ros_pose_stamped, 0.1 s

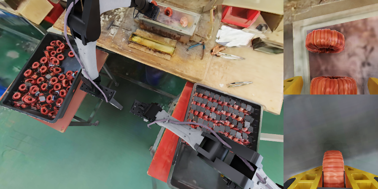R -116 -635 -7, 0 2 -100, -97 24 0, 19. L 541 60 131, 67 -15 -73, -21 -98 0, 76. Camera -77 -168 654, 23 12 -96, 41 -91 -1
right_pose: {position: {x: -0.1161, y: -0.6353, z: -0.0075}, orientation: {x: -0.615, y: 0.789, z: 0.007, w: 0.008}}
right_gripper: {position: 0.0190}
left_pose: {position: {x: 0.5411, y: 0.0604, z: 0.1311}, orientation: {x: 0.924, y: -0.100, z: 0.368, w: 0.040}}
left_gripper: {position: 0.0758}

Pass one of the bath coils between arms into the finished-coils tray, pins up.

right_pose: {position: {x: -0.1162, y: -0.6364, z: -0.0058}, orientation: {x: -0.615, y: 0.789, z: 0.006, w: 0.007}}
right_gripper: {position: 0.0000}
left_pose: {position: {x: 0.5410, y: 0.0605, z: 0.1313}, orientation: {x: 0.924, y: -0.100, z: 0.368, w: 0.040}}
left_gripper: {position: 0.0721}
